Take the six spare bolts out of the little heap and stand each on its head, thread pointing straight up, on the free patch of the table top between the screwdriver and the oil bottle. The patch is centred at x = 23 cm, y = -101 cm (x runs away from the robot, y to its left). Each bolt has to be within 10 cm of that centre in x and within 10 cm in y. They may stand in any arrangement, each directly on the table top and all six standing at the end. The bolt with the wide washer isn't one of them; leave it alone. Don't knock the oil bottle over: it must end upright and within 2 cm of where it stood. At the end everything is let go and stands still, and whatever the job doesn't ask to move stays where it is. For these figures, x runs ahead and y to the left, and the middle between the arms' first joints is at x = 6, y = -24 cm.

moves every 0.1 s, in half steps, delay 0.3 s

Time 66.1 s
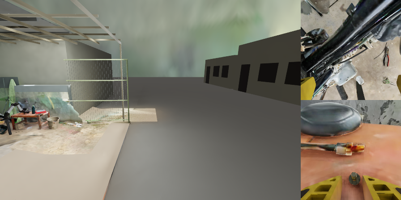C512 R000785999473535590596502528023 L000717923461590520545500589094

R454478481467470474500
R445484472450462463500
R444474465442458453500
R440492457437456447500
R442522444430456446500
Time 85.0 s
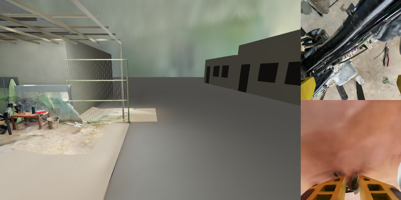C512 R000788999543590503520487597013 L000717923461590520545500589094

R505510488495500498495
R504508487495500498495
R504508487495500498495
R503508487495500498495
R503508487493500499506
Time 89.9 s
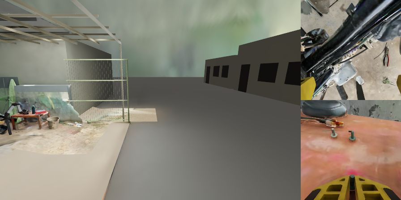C512 R000786999472530591595494531005 L000717923461590520545500589094

R511500504496508502500
R511500504496508502500
R511500504496508502500
R511500504496506502500
R508500503496506502500
R505500502
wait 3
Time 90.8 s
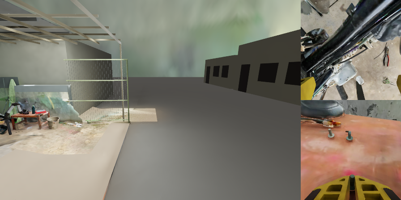C512 R000786999474530592596495529005 L000717923461590520545500589094

hold
hold
hold
hold
hold
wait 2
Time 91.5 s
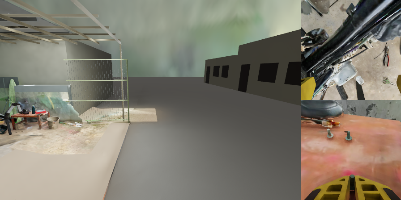C512 R000786999475531592596495528005 L000717923461590520545500589094

R496480502510496497517
R493462504517494494517
R491460505518492495510
R486460503518490495500
R490432498524488490500
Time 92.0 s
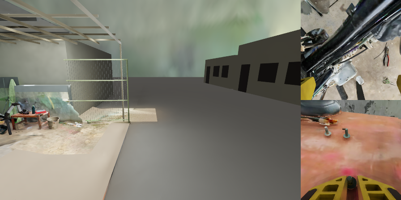C512 R000786999478532592597495525021 L000717923461590520545500589094

R493402495530486485500
R489398496523488484500
R486400503518490482500
R451440491491486482500
R417484477465482484500
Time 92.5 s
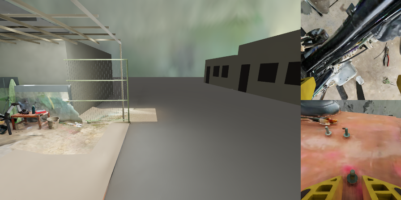C512 R000783999478532592597495524021 L000717923461590520545500589094

R375494474447474480500
R353488476439468477500
R349478476437468474500
R351470477439468473500
R357488474437472474500
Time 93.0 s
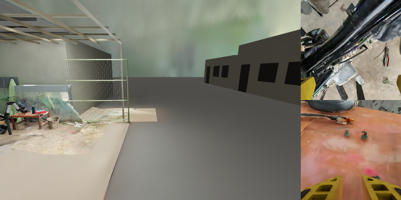C512 R000779999476557578594493534021 L000717923461590520545500589094

R356506472435472474500
R381508486452476481500
R403510500467482488500
R444522504479490499500
R467524515491494505500
